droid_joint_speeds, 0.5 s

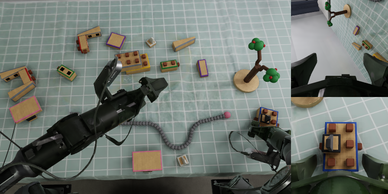R joints -47 80 -20 61 18 95, 207 -439 22, 48 -15 -87, -31 -95 0, 91. L joints -56 72 -64 8 22 -87, 241 -33 302, 55 -70 -44, -9 48 -87, 100. Camera 3 -12 856, 38 -1 -93, -3 -100 0

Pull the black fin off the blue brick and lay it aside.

[0.01, 0.00, 0.00, 0.00, -0.01, 0.00, 0.78, 0.01, 0.11, -0.04, -0.01, -0.07, 0.01, 0.70]
